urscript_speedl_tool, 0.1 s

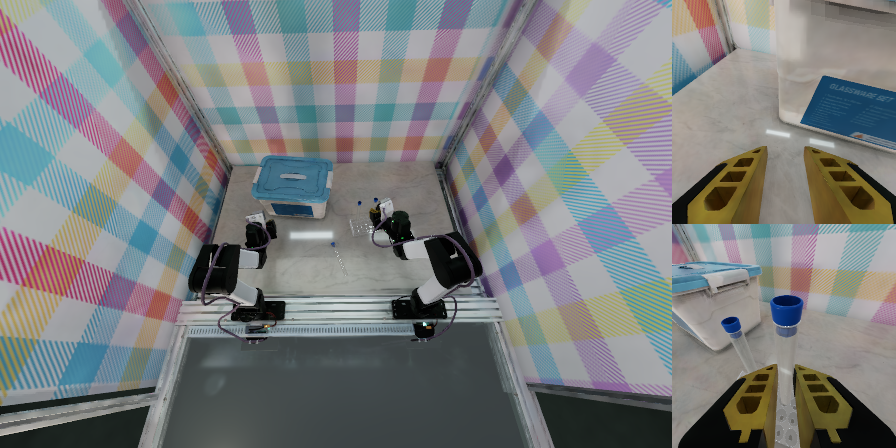R 151 835 558, -42 27 86, 90 0 44, 14. L -321 888 529, -10 43 90, 98 -11 16, 34. Camera 963, -1 86 51, 100 2 0

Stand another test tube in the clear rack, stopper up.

speedl(in_tool([-0.014, 0.001, 0.004, -0.01, 0.03, 0.00]), a=5) # right
rq_move(235) # right
speedl(in_tool([0.000, 0.000, 0.000, 0.00, 0.00, 0.00]), a=5) # left
rq_move(162) # left
